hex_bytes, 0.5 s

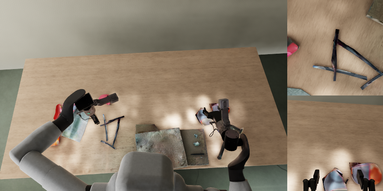R 359 1110 459, -7 55 83, 99 -2 10, 71. L -285 1173 424, 4 100 1, 48 -1 -88, 29. Camera 1304, -1 90 44, 100 1 0

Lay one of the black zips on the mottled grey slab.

7FB8377F18008008000007E281381780879E86A9A2
